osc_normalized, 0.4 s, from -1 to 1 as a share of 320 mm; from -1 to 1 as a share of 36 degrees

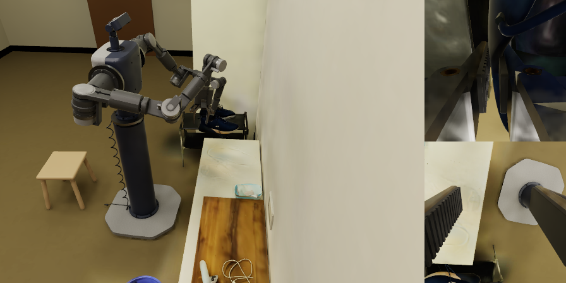R 450 -106 434, -12 -8 -99, -96 -26 14, 57. L 405 509 85, -28 12 -95, 13 -98 -16, 7. Camera 723 -1500 1331, -12 80 -59, 99 15 0

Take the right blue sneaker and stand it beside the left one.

[0.000, 0.000, 0.000, 0.000, 0.000, 0.000, -0.60, -0.075, 0.403, 0.017, 0.144, -0.027, -0.140, 1.00]
